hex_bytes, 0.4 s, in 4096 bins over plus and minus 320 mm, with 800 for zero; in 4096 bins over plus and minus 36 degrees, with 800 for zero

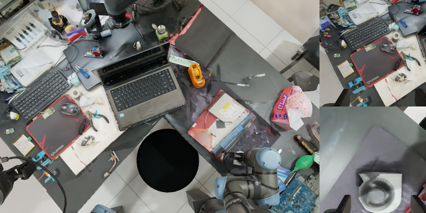R 380 1204 25, 0 100 0, -99 0 16, 82. L -445 819 3, -12 87 47, 97 1 23, 88. Camera 1241, 0 98 22, 100 0 0

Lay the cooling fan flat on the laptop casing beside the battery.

80A80282D800800800119800800800800800800002
